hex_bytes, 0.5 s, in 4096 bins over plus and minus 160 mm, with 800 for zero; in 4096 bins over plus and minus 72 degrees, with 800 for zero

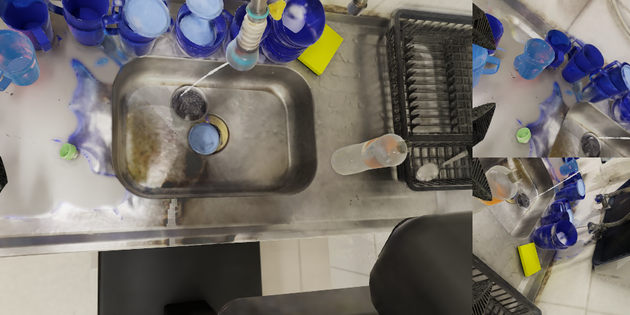R 639 575 178, -70 49 53, 65 12 75, 95. L -210 640 114, 12 72 68, 62 47 -62, 70. Camera 812, 28 95 15, 96 -28 0

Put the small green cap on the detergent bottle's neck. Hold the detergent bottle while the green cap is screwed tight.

6A34E17F27AB8917F5000905A879F27A463FBA1738
